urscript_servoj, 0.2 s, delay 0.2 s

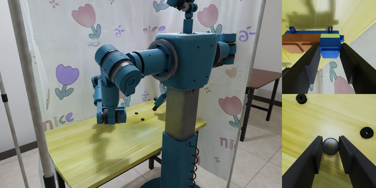R joints -4 96 86 104 -14 -52 -2, 429 -222 45, 52 19 -83, 36 -93 0, 24. L joints -114 -104 119 -88 -16 89 -146, 563 110 85, 22 -45 -86, 93 36 6, 30. Camera -600 785 689, 72 -60 -34, -64 -77 0
servoj([-0.0698, 1.6712, 1.5019, 1.8107, -0.2430, -0.9026, -0.0341]) # right
rq_move(170) # right
servoj([-1.9908, -1.8078, 2.0752, -1.5378, -0.2771, 1.5604, -2.5397]) # left
rq_move(150) # left

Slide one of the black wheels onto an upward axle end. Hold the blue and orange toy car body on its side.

servoj([0.0339, 1.6839, 1.5436, 1.8545, -0.2915, -0.8419, -0.0775]) # right
rq_move(210) # right
servoj([-2.0406, -1.6284, 2.2952, -1.6184, -0.5017, 1.5211, -1.9832]) # left
rq_move(190) # left
